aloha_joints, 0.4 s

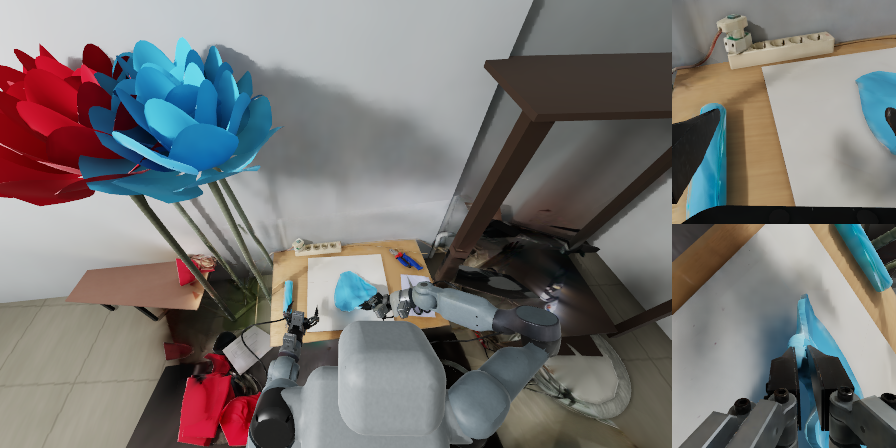R joints 11 36 -77 99 -1 21 -18, 424 -18 85, 11 78 -61, 56 46 69, 9. L joints 102 -74 -33 -129 -13 14 1, 414 218 141, 95 -13 -29, -15 -99 -2, 101. Camera -70 75 1249, 64 1 -77, 1 -100 -1
[1.789, -1.287, -0.580, -2.245, -0.219, 0.251, 0.014, 1.00, 0.184, 0.633, -1.346, 1.727, -0.015, 0.369, -0.321, 0.09]

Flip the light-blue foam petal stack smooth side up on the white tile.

[1.789, -1.287, -0.580, -2.245, -0.219, 0.251, 0.014, 1.00, 0.128, 0.643, -1.369, 1.691, -0.070, 0.381, -0.260, 0.00]
